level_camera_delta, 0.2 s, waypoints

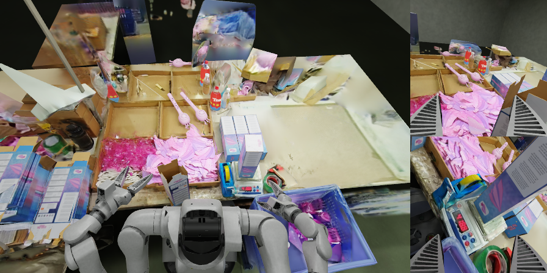R 345 1094 397, -28 67 69, 45 -54 71, 119. L -277 903 415, 39 32 86, 92 -18 -35, 119. Camera 1280, 2 82 56, 100 -3 0

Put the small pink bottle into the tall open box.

R507503489496488489500 L508512495500507502500
